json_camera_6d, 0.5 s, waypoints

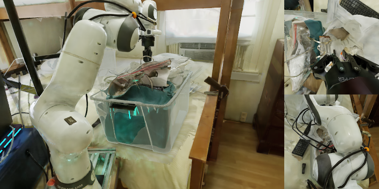R 31 -164 1043, -2 98 21, 25 -20 95, 31. Camera 657, -6 -89 -46
{"arm": {"position": [0.031, -0.164, 1.043], "rotation": [-0.967, -0.071, 0.245, 0.254, -0.197, 0.947], "gripper": 0.031}}

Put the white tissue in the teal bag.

{"arm": {"position": [-0.037, -0.195, 0.954], "rotation": [-0.988, 0.127, -0.085, -0.116, -0.264, 0.958], "gripper": 0.000}}
